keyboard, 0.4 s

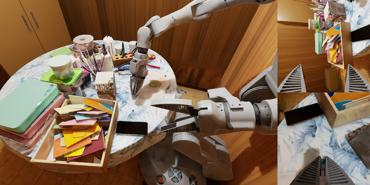R -26 618 621, -19 90 -38, -90 -1 43, 11. L 65 378 271, -92 33 20, 32 94 -9, 118. Camera 668, 0 70 71, 100 0 0

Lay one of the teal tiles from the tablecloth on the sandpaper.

R> d26 f2 w68 x6
